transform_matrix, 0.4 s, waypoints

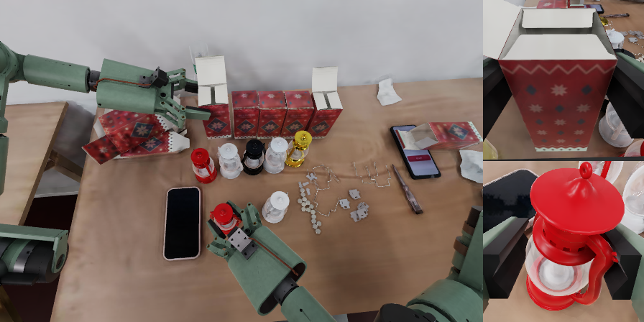R 302 141 69, 67 51 -54, 67 -73 16, 44. L 529 173 170, 7 -92 -38, -100 -7 0, 57. Camera 201 106 551, 43 -2 -90, -3 -100 0
right matrix: 0.313 0.669 0.674 0.302 0.466 -0.727 0.505 0.141 0.828 0.156 -0.539 0.069; gripper: 0.044
left matrix: 0.023 -0.998 0.067 0.529 -0.380 -0.070 -0.922 0.173 0.925 -0.004 -0.381 0.170; gripper: 0.057

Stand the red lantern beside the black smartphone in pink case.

right matrix: 0.318 0.665 0.676 0.304 0.469 -0.730 0.497 0.141 0.824 0.159 -0.544 0.066; gripper: 0.039
left matrix: 0.021 -0.997 0.070 0.529 -0.381 -0.072 -0.922 0.172 0.924 -0.007 -0.382 0.164; gripper: 0.045
